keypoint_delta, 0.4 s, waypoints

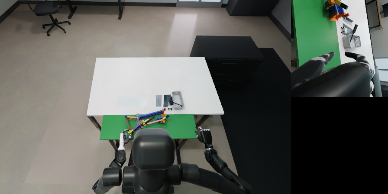R 398 1077 421, -43 52 74, 12 -78 61, 23, tips 2 91 166, 2 134 185, -10 96 122, -27 101 119, -48 106 117. L -115 1171 438, 77 -2 64, -64 2 77, 24, tips -4 103 163, -3 147 172, 7 110 114, 24 113 115, 42 111 114. Camera 1249, 1 83 56, 100 -1 0

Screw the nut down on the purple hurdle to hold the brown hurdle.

R501500500498503497499496503t500502499i500500500 L483497525552505434512507466t500499500
